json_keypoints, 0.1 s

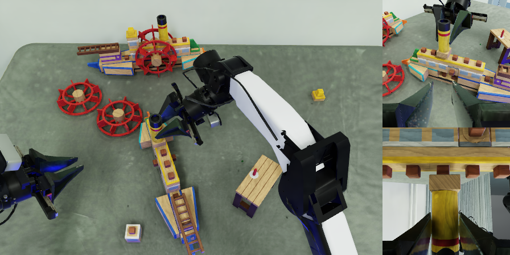R 397 69 155, -28 82 -49, -95 -33 0, 28. L 275 212 208, 60 -70 -40, -76 -65 0, 20. Camera 5 -8 708, 58 0 -81, 1 -100 0
{"right": {"points": [430.8, -29.9, 213.9, 419.3, 76.7, 155.0, 374.2, 61.1, 155.0]}, "left": {"points": [203.5, 295.9, 255.5, 260.1, 199.6, 207.6, 290.1, 225.4, 207.5]}}

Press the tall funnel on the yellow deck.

{"right": {"points": [432.0, -30.8, 221.7, 408.0, 70.6, 161.4, 389.0, 64.1, 161.4]}, "left": {"points": [203.6, 295.8, 255.6, 260.4, 199.6, 207.6, 290.0, 225.1, 207.4]}}
